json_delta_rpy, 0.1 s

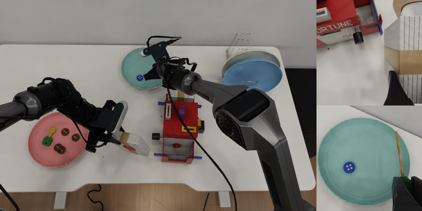R 520 -28 115, 66 12 -74, 36 -92 17, 14. L 235 97 180, -15 -51 -85, -95 30 -1, 28. Camera -2 1 854, 44 -2 -90, -1 -100 2

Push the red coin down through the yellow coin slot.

{"right": {"position": {"x": 3.3, "y": 5.9, "z": -11.7}, "rotation": {"roll": 1.7, "pitch": -0.2, "yaw": -1.7}, "grip": 0.00}, "left": {"grip": 0.17}}
